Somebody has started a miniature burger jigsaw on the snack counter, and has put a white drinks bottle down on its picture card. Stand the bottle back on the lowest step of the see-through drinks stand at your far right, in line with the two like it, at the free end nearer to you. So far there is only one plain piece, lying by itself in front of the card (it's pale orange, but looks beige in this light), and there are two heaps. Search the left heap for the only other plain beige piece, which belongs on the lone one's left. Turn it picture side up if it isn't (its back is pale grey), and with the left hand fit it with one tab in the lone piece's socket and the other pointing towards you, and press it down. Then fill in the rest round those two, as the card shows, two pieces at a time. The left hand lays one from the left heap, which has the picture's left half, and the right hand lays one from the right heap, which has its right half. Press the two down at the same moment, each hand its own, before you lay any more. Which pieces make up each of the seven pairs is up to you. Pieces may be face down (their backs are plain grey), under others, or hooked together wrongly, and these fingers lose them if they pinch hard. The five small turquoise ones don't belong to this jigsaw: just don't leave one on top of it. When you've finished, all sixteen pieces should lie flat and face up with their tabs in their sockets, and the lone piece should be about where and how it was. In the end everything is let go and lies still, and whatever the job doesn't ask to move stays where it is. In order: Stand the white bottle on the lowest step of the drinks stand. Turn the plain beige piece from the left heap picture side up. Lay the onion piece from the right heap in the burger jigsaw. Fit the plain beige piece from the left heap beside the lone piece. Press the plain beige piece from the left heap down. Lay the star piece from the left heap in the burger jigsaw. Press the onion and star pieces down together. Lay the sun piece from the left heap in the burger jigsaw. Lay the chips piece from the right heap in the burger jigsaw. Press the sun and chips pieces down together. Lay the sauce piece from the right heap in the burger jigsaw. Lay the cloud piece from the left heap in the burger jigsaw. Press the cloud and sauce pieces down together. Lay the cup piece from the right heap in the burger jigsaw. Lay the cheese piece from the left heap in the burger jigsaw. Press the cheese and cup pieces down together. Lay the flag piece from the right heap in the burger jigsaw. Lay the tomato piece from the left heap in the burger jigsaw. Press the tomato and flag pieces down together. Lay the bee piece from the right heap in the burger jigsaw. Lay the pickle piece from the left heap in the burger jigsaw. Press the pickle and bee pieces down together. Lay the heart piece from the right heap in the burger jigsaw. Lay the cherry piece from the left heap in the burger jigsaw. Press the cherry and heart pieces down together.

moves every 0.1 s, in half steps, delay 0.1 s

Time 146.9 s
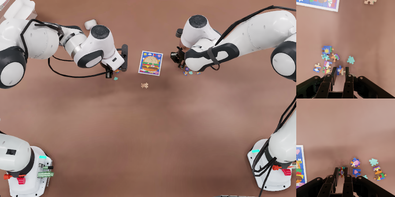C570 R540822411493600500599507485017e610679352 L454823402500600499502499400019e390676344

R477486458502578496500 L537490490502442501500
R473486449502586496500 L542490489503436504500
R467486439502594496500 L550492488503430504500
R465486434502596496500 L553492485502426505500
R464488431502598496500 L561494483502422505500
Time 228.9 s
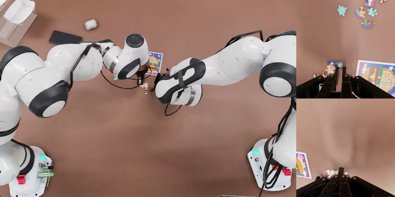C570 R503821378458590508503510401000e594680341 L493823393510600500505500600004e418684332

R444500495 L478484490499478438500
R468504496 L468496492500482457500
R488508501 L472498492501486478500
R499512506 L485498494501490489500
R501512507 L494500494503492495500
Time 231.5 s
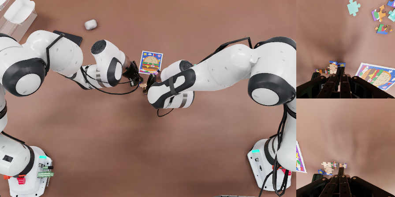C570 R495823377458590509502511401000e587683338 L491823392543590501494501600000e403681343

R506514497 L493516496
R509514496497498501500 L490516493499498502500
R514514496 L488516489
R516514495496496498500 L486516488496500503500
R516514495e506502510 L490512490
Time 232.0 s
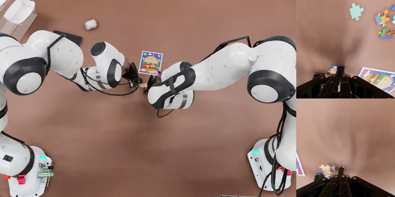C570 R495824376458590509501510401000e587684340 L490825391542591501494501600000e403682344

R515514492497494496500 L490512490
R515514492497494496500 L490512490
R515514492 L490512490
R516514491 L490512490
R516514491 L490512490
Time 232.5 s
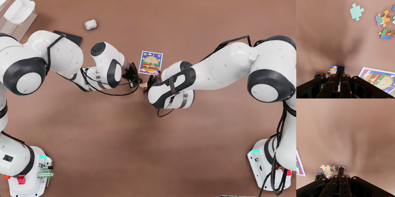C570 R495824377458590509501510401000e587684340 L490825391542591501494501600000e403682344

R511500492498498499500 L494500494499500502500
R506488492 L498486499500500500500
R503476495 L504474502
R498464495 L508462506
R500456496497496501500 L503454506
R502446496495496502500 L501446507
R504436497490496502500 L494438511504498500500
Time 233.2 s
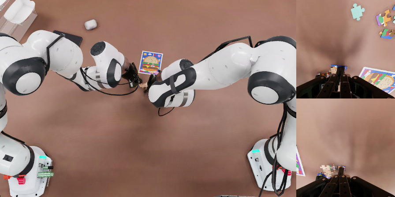C570 R496823377458591506504509400000e588682338 L490824391542591500494502600000e403682343

R511430501488496501500 L491432509
R512430502488496501500 L487432507
R513432498488498501500 L486432504
R508446493493500501500 L489444503
R505458491 L494454503
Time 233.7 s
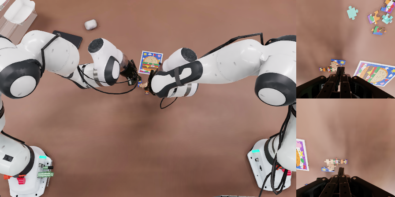C570 R497817378459591498508501400000e591678336 L489818392543590502496500600000e401678340

R503468490 L496464503
R502474492 L500468504
R500474491 L502470505
R499472493 L502468505
R498474495 L503470504
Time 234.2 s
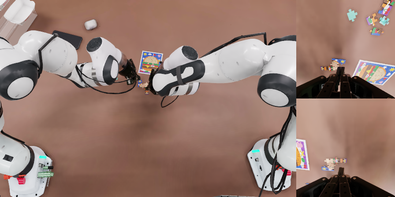C570 R498815378459591497507500400000e593676335 L488816392542591502495500600000e400676338

R498478495 L504478502
R500488496 L501488498
R501496498
R502504501 L502506496
R499506502 L501508498
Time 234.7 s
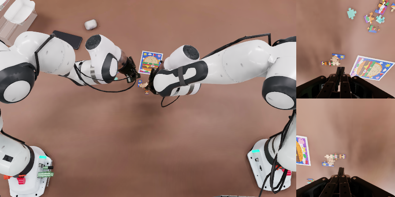C570 R498811377458591497507500400000e594674333 L488812392543590503493500600000e400674336

R498506504 L501506503
R498506504 L502504505
R498504504 L502504505
R498504504 L503504504
R496504503 L504504505
R496504503 L504504505
R496504503 L504504505
R515504510500498496500 L498504508502512505500
R534504518503496490500 L493504510501522512500
R564504530504494484524 L488502514501538519532
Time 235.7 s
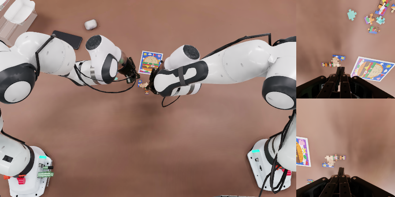C570 R499812377459591497508500400000e595674333 L487813392541591502496500600000e400674335

R584498534504492480524 L487498516500546525532
R607492537505492478522 L482494520504556531530
R622484538506492476509 L479494523507564533518
R637480541508492477500 L471496528512572536507
R644480541507492479500 L466500534516576538500
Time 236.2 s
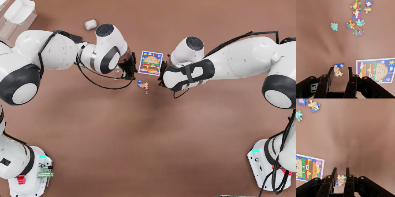C570 R515815387473596499513502401024e597673332 L483813395523597494529499596032e403675334

R648482541507492479500 L459504542518584534500
R650486542507492479500 L455508546520590531500
R646494542510490478500 L449512552515596519500
R641500542510490478500 L441512555508600511500
R621510533509490480500 L436514556502602505500
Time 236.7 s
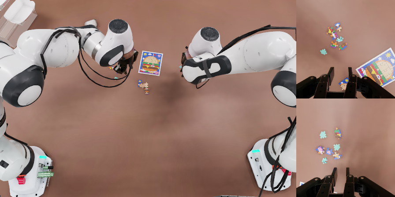C570 R543816399489599503520505402024e603669331 L474812401502600500574498568032e404675334

R601516527508492481500 L431514561498602504500
R568524516506494489500 L437516555498602504500
R542530511503496495500 L442516548497602501500
R518532505 L456520540497600501500
R507536508 L463522535497598501500
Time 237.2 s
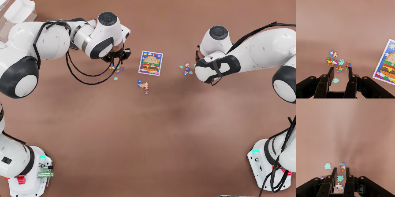C570 R561820403499600505523505403024e605669332 L461814411500600501599500511032e399676339

R500528509504496502500 L473528529497586501500
R498518508504496502500 L480532525497576501500
R494508508503496504500 L488538523498550499500
R492502507503496504500 L494544520496530498500
R491500509503496504500 L502544517499518497500
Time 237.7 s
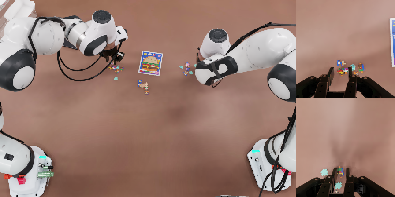C570 R562824403500600505523505403024e603671334 L454819415498600500595501467032e396678344

R491500509503496504500 L508542515500512496500
R492500507503496504500 L510530515500510496500
R495500504 L509518514500508496500
R496502503 L508508515500508496500
L507504517502508496500
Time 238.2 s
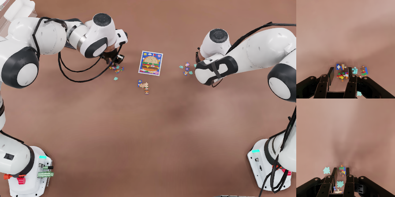C570 R561823404499600507525507403024e604671335 L454824415499600499594501465032e396681347

L506504514502508496500
L507504513501508498500
L506506510499506497500
L505506507
L503504504
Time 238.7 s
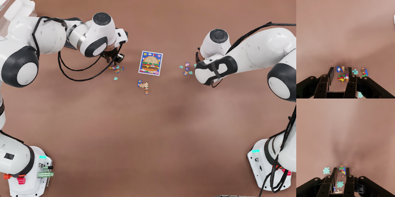C570 R561824404498600507525507403024e603671335 L454824417500600500593500462032e396682347

hold
hold
hold
L501498498
L499498497
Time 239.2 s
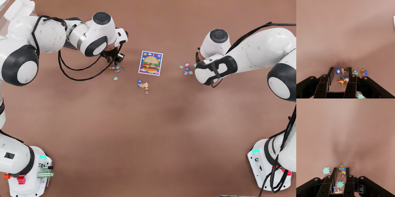C570 R561824404498600507525507403024e603671335 L455825418500600499592499461032e395683348

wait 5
R501502498500498500500 L498500499
R501504498500496500500 L496502498
R501506498500494500500 L496504498
R501508498500492500500 L496506498
R501510498500492500500 L496508498
R502510501500494500500 L496510498
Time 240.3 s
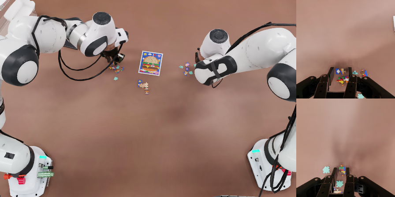C570 R561824404498600507528507404024e603671335 L455825418500600499592499461032e395683349

R502510501500494500500 L496512498
R504510502500494500500 L496514498
R503508504 L496514498
R503506504 L498512499
R504504505 L497510501
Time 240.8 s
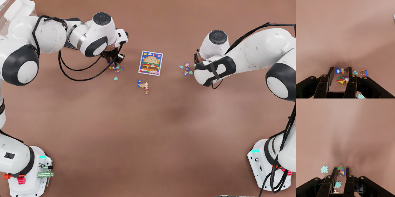C570 R561825403498600507532507405024e603672336 L455826417500600499592499461032e395683349

R504504505 L497508501
R504504505 L499506502
R504504505 L499506502
R504504502 L499506502
R502504501 L499506502
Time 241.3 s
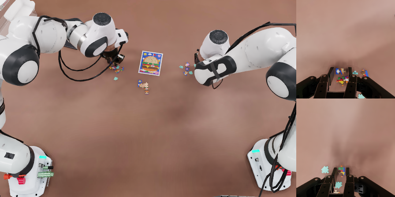C570 R561825404498600507532507405024e603672336 L455826417500600499592499461032e396683349

R502504501 L499504502
R503504499
R503504499
R503504499
R503504499
R503504499
R503504499
R503504499
R503504499500500500490 L499500497500498500490
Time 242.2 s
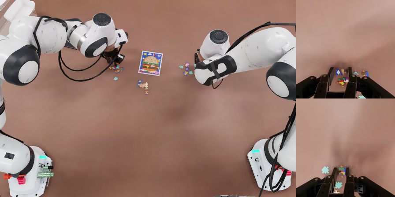C570 R561825404498600507532507405024e603672336 L455826417500600499592500461032e396683349

R503502499500500500490 L499500497500498500490
R503502499500500500490 L499500497500498500491
L503502495
R502502496 L503502495
R502502496 L503502495
R502502496 L503502495
R502502496 L503502495
R502498496 L503496495
R502492496 L503490495
R502486496 L503486495
R502480496 L501480494
R502480496 L501480494
R502480496 L500480496
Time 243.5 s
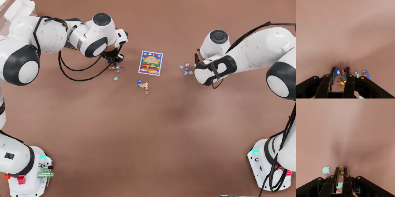C570 R561825404497600507532508405014e603672336 L455826418500600500592500461022e396683349

R502480496 L499480497
R502480496 L497480496
R502480496 L497480496
R502480496 L497480496
R502480496 L497480496
R502480496 L498482495
R502480496 L498488492
R502480496 L496494491
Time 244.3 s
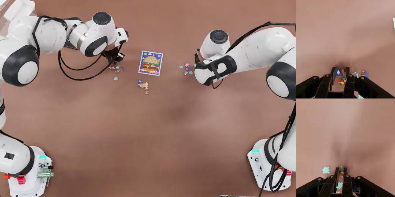C570 R561825404497600507532507405014e603672336 L455824418500600501592500462022e396682348

R501482498 L498498492
R499484497 L499502493
R499488497 L502502496
R500494496
R502500496
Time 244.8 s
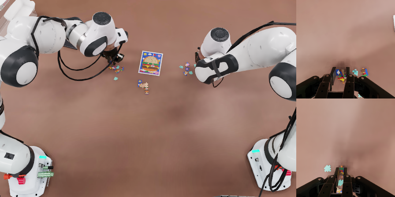C570 R561823404497600507531507405014e604671335 L454824417499600500592501462022e395682347

R503504495
R503506495
R502504496
hold
hold
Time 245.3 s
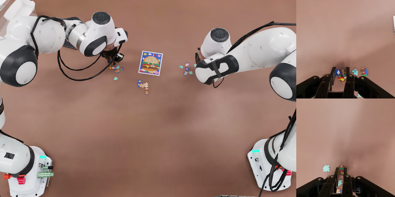C570 R561823403498600506532507406014e605670335 L454823417500600499593500462022e395682348

hold
hold
hold
hold
R494496499502492501500 L508498498500508500500
R491490495500482500500 L513494493500514500500
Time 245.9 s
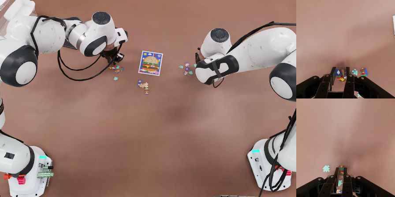C570 R561823404498600507532507405014e605670335 L454823417500600499593500462023e395682347

R482488486500460500500 L524494485500530500500
R476486478500438500500 L532492483502544501500
R467486464499422502500 L543492475502556501500
R461488454497412501500 L550492470504562502500
R458490448497406501500 L559494466505566503500
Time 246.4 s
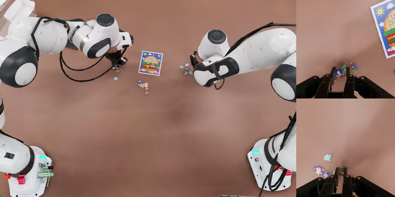C570 R557821401496600507558508419014e605670334 L461823412502600498583497444023e396681347

R453490443498402499500 L567496463505570503500
R452494441496402498500 L574500460504570505500
R452496441496404498500 L581504459506570506500
R459498449496408498500 L584508461507570504500
R465498459496412500500 L589514461507570504500
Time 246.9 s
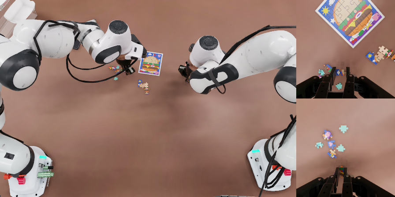C570 R547821390493600504594508466014e605669333 L474820402501600497554497416023e398681346

R474502472496432500500 L584520466505570503500
R478506481496448500500 L579524472505570503500
R486506492496468498500 L567524481505566503500
R490506497496480498500 L558526488505562503500
R492506502496488500500 L548528494505546503500
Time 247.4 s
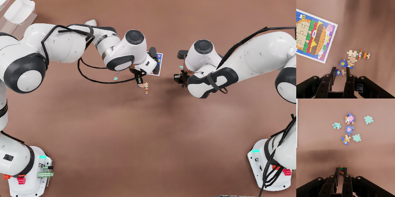C570 R543821384493600502600507500014e605669333 L488820392501600497515497401023e403684345

R492506502496492500500 L545532497506532501500
R494506503496494500500 L532528504506520501500
R494506503496494500500 L522524510506514501500
R493506505496494500500 L515520515506510501500
R493506505 L511516517506508501500
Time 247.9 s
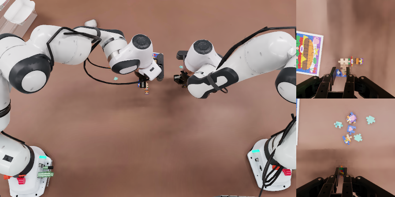C570 R543821384493600501600507504014e605669333 L493822389500600497501497400023e406687347

R493508505 L509516516506508501500
R493508501 L509516516505508503500
R496506498 L510516512504506502500
R497502496 L507512508
L504508505
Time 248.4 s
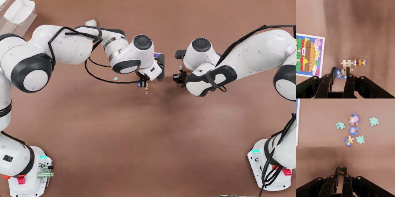C570 R542822385493600500600507505014e605670335 L494824390500600499498499400023e406688347

R498496499
R500496500
R501496498 L497494501
R501496498 L496496500
R501496498 L496496500
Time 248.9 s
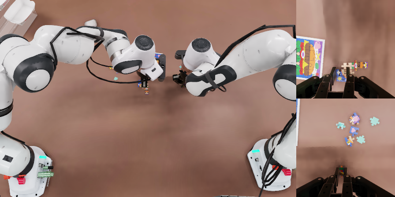C570 R542822385493600500600507505014e605670335 L495825391500600499497499400023e407690348

R501496498 L496496500
R501496498 L496496500
R501496498 L496496500
R501496498 L496496498
R501496498 L496496498
R501496498 L496498498
R501496498 L494500499
R501496498 L494502499
L494502499
L495502497
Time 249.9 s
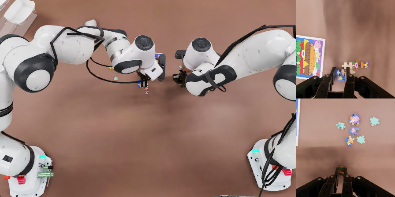C570 R541822385493600500600507505014e605670335 L494825391499600499497499400023e407690348

R504500497 L495502497
R504500497 L496502495
R504502497 L496502495
R504500497 L497500496
hold
hold
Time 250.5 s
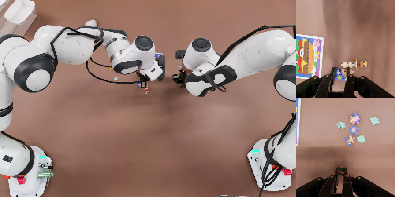C570 R541822384493600500600507505014e605670335 L494825391499600499497499400023e407690348

hold
hold
hold
hold
hold
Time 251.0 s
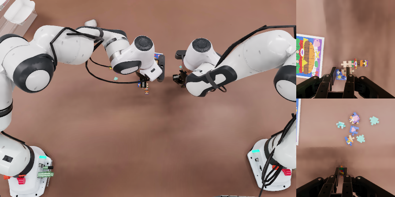C570 R542822384493600500600507505014e605670334 L494825391499600500497499400023e407689348

hold
hold
L499502502
hold
hold
hold
hold
hold
L502502501
L504502502
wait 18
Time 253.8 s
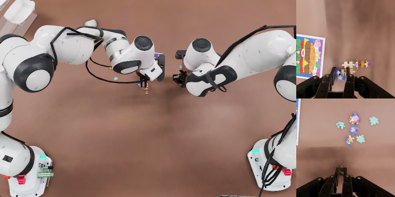C570 R542822384493600500600507505014e605670334 L494825391500600500497500400023e407690348

hold
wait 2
L499498497500498500507
L499498497500498500507
L499498497500498500506
hold
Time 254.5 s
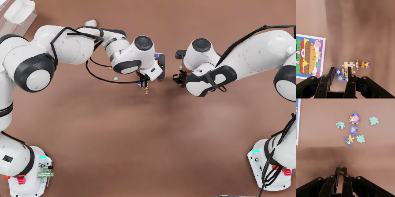C570 R542822384493600500600507505014e605670334 L494825391500600500498500400030e407690348

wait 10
L498488499
L498478499
L496482498
L496486500
L491482500500490500471
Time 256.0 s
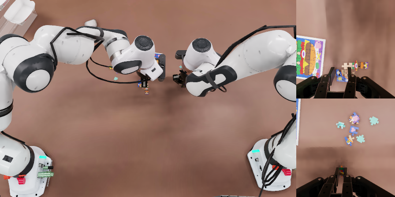C570 R542822384493600500600507505014e605670334 L495825391500600500498500400029e407689348

L487480500499478502471
L487476500499458502473
L484474496499444502488
L480476494499430502500
L477476492497420501500
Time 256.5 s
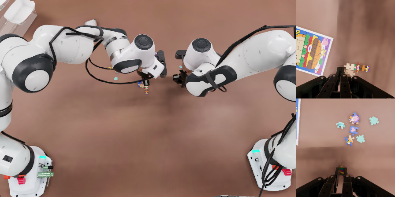C570 R542822384493600500600507505014e605670334 L495823392501600501519501402000e407688347

L477478492497412501500
L479478493499408502500
L480478491500402500500
L481478492500400500500
L480480491501396498500
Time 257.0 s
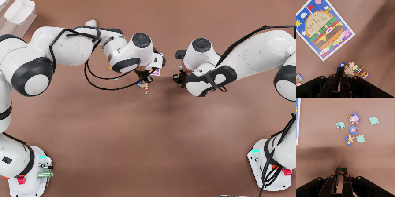C570 R542822384493600500600507505014e605670334 L491821392499600500570501428000e408685344

L478480495501392498500
L476482494499390497500
L475482496499388497500
L475484496499388497500
L475484496501388498500
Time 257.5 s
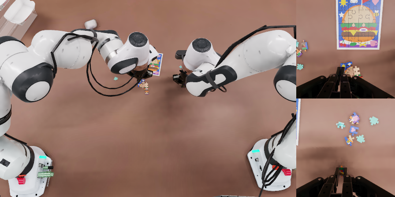C570 R542822384493600500600507505014e605670334 L488820392498600500600502491000e409682339

R476500498 L476486494491390495500
R454498498 L479486493482392491500
R417498494 L480486494477396483500
R390500493 L479488500475398480500
R370506492 L478488502477400474500
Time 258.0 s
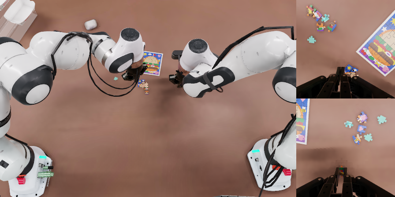C570 R535820383491600501600509504014e603671334 L484820391504600491582502557000e409680337

R361512496 L479488500480402473500
R365518502 L481488497484406471500
R371522508498498495500 L484486492487410473500
R395526514499498493500 L486486492492416473500
R418530517501498494500 L485486494494422474500
